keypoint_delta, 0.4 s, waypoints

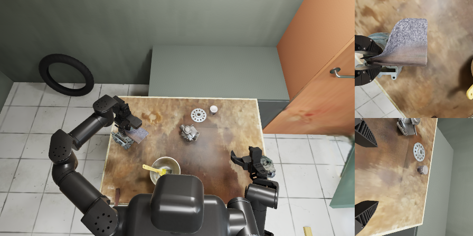R 351 1096 337, -19 58 79, 97 0 23, 94. L -295 1109 442, -8 97 -21, -59 -22 -78, 20. Camera 1242, 1 90 43, 100 -1 0

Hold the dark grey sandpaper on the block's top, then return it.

L448499508512506515496498493
